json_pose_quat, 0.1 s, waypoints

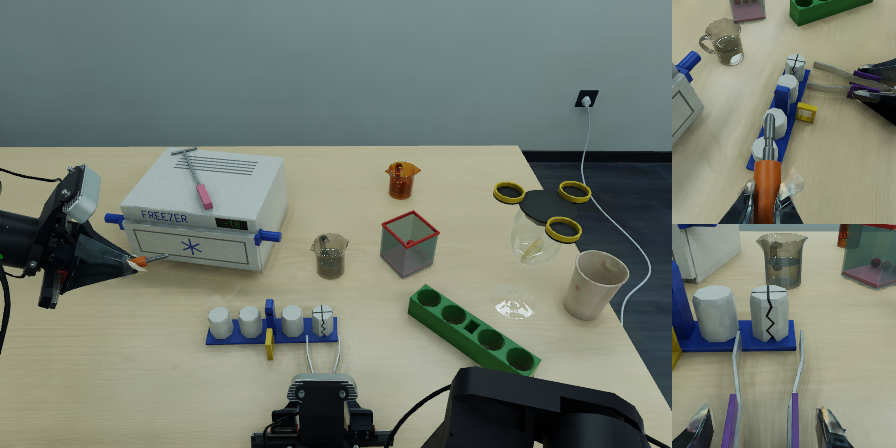R 301 45 27, 98 1 -17, 1 -100 0, 53. L 371 284 196, 25 -80 -55, -95 -30 0, 13. Camera -34 30 605, 76 0 -65, -1 -100 0
{"right": {"position": [0.301, 0.045, 0.027], "rotation": [0.004, -0.766, -0.003, -0.642], "gripper": 0.053}, "left": {"position": [0.371, 0.284, 0.196], "rotation": [0.281, 0.710, -0.521, 0.382], "gripper": 0.013}}

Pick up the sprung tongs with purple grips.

{"right": {"position": [0.301, 0.045, 0.025], "rotation": [0.004, -0.766, -0.002, -0.643], "gripper": 0.026}, "left": {"position": [0.370, 0.284, 0.196], "rotation": [0.280, 0.710, -0.522, 0.381], "gripper": 0.000}}
